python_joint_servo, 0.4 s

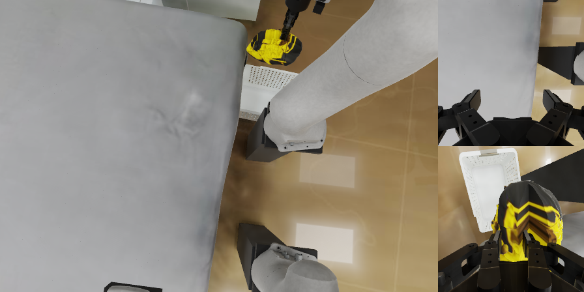R joints -51 -4 -36 -158 2 141 63, 36 -572 655, 5 25 -97, 26 93 25, 27. L joints 0 -40 0 -155 -1 113 45, 326 249 867, -3 -1 -100, -100 0 3, 85. Camera 208 -9 1455, 2 -16 -99, -99 -11 0
right.servo_j([-0.882, -0.075, -0.628, -2.764, 0.028, 2.457, 1.098])
right.gripper.move(0.027)
left.servo_j([0.006, -0.692, 0.002, -2.699, -0.009, 1.979, 0.792])
left.gripper.move(0.085)

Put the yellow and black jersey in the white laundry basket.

right.servo_j([-1.037, 0.469, -0.428, -2.642, 0.555, 2.686, 0.692])
right.gripper.move(0.000)
